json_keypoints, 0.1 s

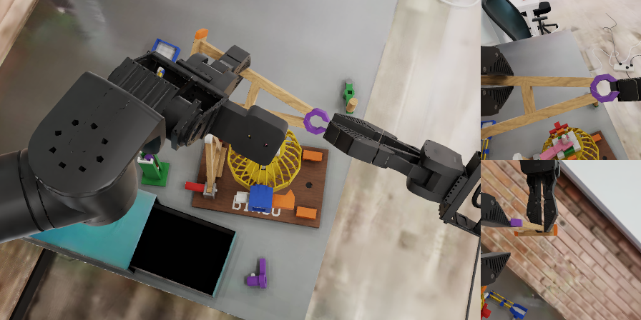R 437 -99 345, 46 89 -2, 62 -34 -71, 35. L 512 43 387, 65 -29 -70, -56 44 -71, 13. Camera 154 42 1013, 33 0 -94, -1 -100 0
{"right": {"points": [381.6, -205.3, 347.2, 420.1, -89.6, 364.0, 453.9, -108.1, 325.2]}, "left": {"points": [433.9, 78.6, 471.2, 503.1, 50.4, 375.9, 521.2, 36.0, 398.9]}}

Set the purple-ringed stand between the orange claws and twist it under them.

{"right": {"points": [380.6, -206.7, 348.3, 418.4, -91.0, 365.7, 452.0, -108.7, 327.3]}, "left": {"points": [429.0, 73.6, 470.9, 500.5, 41.2, 379.6, 511.4, 32.1, 393.6]}}
